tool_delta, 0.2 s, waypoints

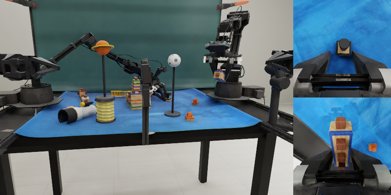R 323 111 884, -1 100 0, -85 0 53, 31. L 107 259 1126, 65 71 -27, -37 -2 -93, 41. Camera 274, 0 22 98, 100 0 0

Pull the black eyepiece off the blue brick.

R500500500500500500488 L508504499500501500502
